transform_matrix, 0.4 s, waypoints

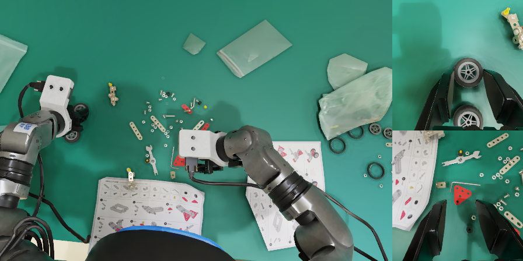R 246 26 41, -11 64 -76, 99 15 -1, 35. L 320 293 17, 55 -5 -83, -6 -100 2, 34. Camera 107 -7 723, 28 4 -96, 15 -99 0
right matrix: -0.113 0.988 -0.106 0.246 0.756 0.154 0.636 0.026 0.645 -0.008 -0.764 0.041; gripper: 0.035
left matrix: 0.831 -0.064 0.552 0.320 -0.041 -0.998 -0.053 0.293 0.554 0.022 -0.832 0.017; gripper: 0.034

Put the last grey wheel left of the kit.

right matrix: -0.112 0.988 -0.107 0.245 0.755 0.155 0.637 0.026 0.646 -0.010 -0.764 0.040
left matrix: 0.827 -0.047 0.561 0.321 -0.034 -0.999 -0.033 0.301 0.562 0.008 -0.827 0.015; gripper: 0.049
